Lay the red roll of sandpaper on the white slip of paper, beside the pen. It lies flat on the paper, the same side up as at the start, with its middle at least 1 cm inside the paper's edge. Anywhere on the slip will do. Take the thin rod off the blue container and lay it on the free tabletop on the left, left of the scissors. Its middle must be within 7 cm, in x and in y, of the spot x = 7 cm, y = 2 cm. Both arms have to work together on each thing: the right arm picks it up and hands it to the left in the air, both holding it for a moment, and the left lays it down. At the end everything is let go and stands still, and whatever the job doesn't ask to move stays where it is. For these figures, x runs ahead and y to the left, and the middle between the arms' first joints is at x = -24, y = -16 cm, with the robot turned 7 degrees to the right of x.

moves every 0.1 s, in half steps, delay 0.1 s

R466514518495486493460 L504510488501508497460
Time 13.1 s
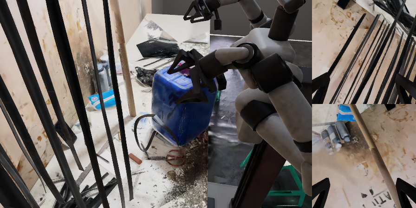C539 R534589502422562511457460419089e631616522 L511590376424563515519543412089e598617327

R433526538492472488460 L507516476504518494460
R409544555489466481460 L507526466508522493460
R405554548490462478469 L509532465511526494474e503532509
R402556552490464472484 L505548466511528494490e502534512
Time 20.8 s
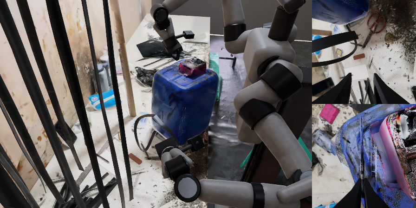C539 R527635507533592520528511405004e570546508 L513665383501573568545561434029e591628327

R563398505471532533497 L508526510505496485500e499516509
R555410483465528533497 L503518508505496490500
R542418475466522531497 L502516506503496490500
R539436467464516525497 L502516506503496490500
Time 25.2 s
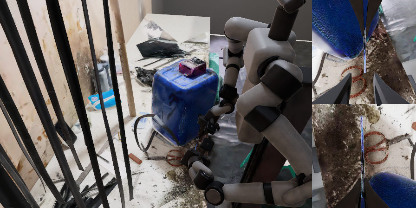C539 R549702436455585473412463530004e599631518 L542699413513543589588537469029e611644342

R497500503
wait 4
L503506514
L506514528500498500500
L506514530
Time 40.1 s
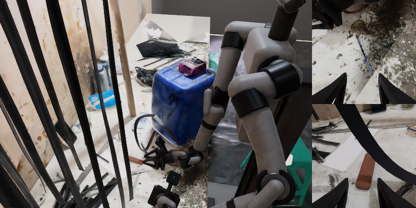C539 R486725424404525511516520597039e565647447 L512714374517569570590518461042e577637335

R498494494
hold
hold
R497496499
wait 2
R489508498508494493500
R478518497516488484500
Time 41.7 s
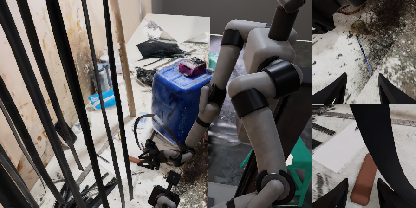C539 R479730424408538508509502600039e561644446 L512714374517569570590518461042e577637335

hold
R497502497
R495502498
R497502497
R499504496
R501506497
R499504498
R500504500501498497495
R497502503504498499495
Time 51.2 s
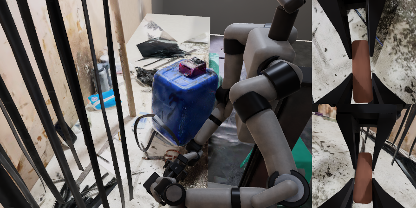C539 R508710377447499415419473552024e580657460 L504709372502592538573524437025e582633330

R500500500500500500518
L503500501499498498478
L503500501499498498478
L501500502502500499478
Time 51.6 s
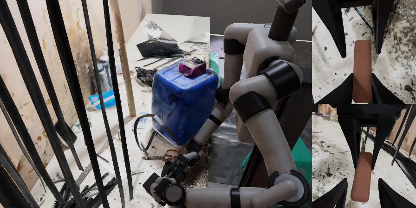C539 R508710377447499415419473552042e581657460 L504709371502593538574524437023e582633330

hold
R526502527501500497500 L507498502501500497490
R550504552502502495500 L512498498
R572516572503504490500 L510508516506488494490
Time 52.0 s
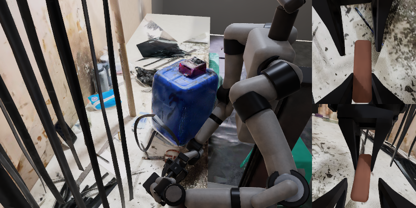C539 R510707379447498415419473552042e584658464 L504709371502592538574524437023e582634331

R575526575504508488500 L507520538511476490490
R565524551502506487500 L495526572519462489490
R546518528500506487500 L486526594526456489490
R519510517500506489500 L473520598528452488490
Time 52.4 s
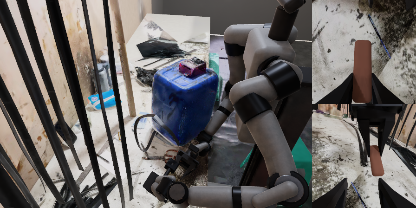C539 R522711391444504417419477554042e595659478 L504713379500589545586523455023e585638334

R509502507499504490500 L458514593526450491490
R505504507499502490500 L434502585523450494490
R510512505499502490500 L425502577523450492490
R510510503499500490500 L415500566522450490490
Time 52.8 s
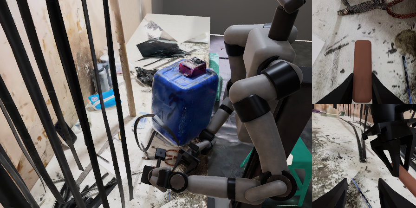C539 R523711393441506419420482557042e598659480 L496716396489581558598520491023e586649346

R507506502497500491500 L407504556519450489490
R507506502497498492500 L400500552517450488490
R505506502497498492500 L395498550516452486490
R504508505497498491500 L390498543512456487490
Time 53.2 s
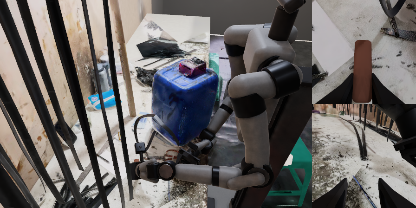C539 R523712394441507419419487558042e598659481 L479718406476576561596508527023e577655360

R505508507495500491500 L389502541509458488490e416500587
R504508505495500493500 L425516528506470494490e439496568
R503506503498498494500 L458530519506480498490
R501502502499500496500 L483538495500488500490
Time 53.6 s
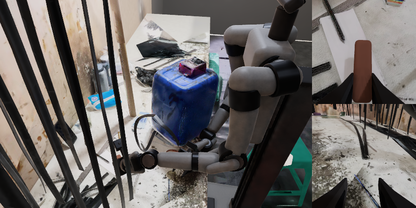C539 R523713394442507419419492558042e599658481 L461721413466574558587500550023e564656374

R503504501499500496500 L495536493500492500490
R503506503 L494520500501494502490
R503504501 L490516501501494502490
L492506501
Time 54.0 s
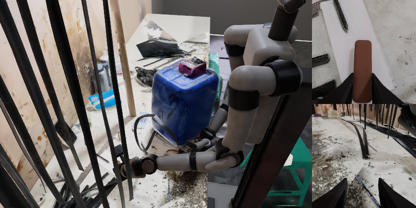C539 R523713395442507419418494558042e599658481 L461728411464575556583499555023e562656377

L494500502
L496498501
L496498499
L496496501
L496496501
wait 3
L498504501
L498508501
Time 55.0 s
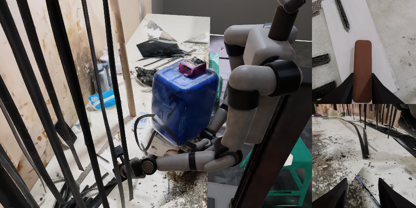C539 R523713395442507419418494557042e599658482 L460729411463574556583499556023e561655378

L500506500500500500518
L501504497499500498518
L501502497499500498517
hold
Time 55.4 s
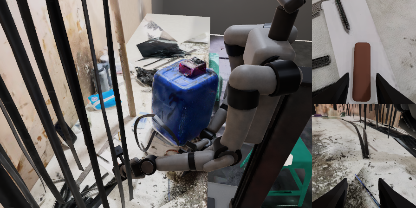C539 R523713395442507419418494557042e599658482 L460729412463574556583500556038e561655378

L502504499
L504504499
L502502499
L502462499502502499500
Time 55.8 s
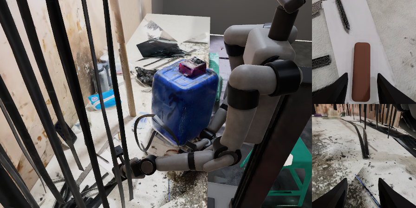C539 R523713395442507419418494557042e599658482 L460729411463574555583500556039e561655378

L501422502502506499500
L494414500501506502500
L494436500498504501500
L503476501
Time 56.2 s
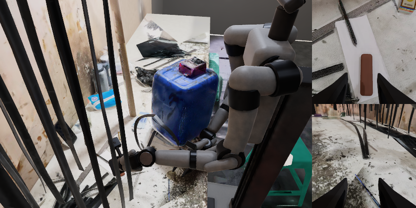C539 R523713395442507419418494557042e599658482 L457715411462574556584501555039e563656375

L507496502
L505502502
L505504502
L505502502
L505502502
L504502501
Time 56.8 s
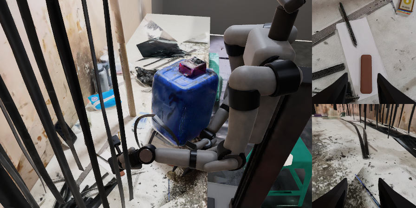C539 R523713395442507419418494557042e599658482 L458713411463574556584501554039e563655374

hold
hold
hold
hold
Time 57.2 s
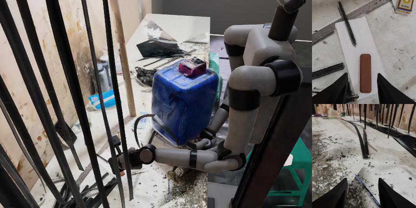C539 R523713395442507419418494557042e599658482 L458714411464575556584501554040e563655374

hold
hold
hold
hold
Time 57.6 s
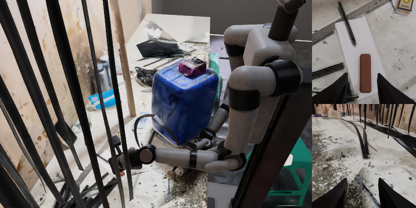C539 R523713395442507419418494557042e599658482 L458713411464575556584501554040e563655374

hold
hold
hold
hold
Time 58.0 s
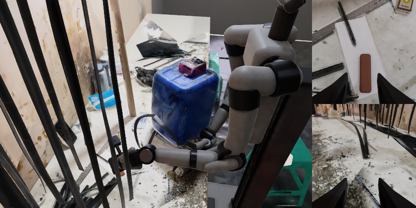C539 R523713395442507419418494557042e599658482 L458713411464575556584500554040e563655374

done
